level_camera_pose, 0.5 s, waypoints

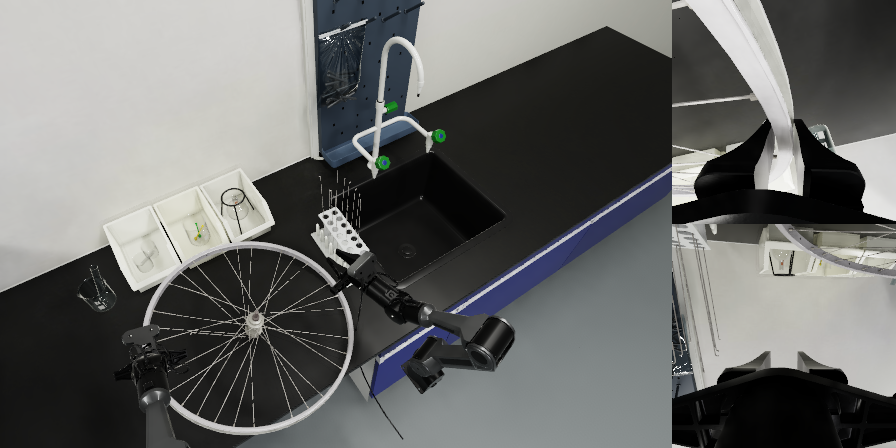R -3 1001 667, -74 -2 68, -68 2 -74, 29. L -477 1102 418, -40 79 47, -88 -19 -44, 14. Camera 1235, 0 79 62, 100 0 0
R499750417426498568432502426029 L381775355460579547412481456014

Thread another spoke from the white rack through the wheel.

R513754432444502583417501444028 L381775355460579547412481457009
